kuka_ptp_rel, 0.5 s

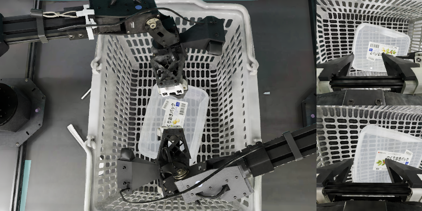R joints 23 25 -8 -25 70 27, -111 7 113, 34 22 -91, 94 2 35, 66. L joints 13 19 -9 -20 69 14, 45 -25 167, -27 -28 -92, -96 -3 29, 63. Camera -163 -14 793, 24 6 -97, 3 -100 -5

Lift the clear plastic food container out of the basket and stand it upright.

R: PTP_REL {A1 -0.20, A2 0.11, A3 -0.25, A4 0.36, A5 0.09, A6 -0.34}
L: PTP_REL {A1 0.63, A2 3.29, A3 -0.42, A4 -1.61, A5 -0.74, A6 1.98}
L: GRIP(63.4)
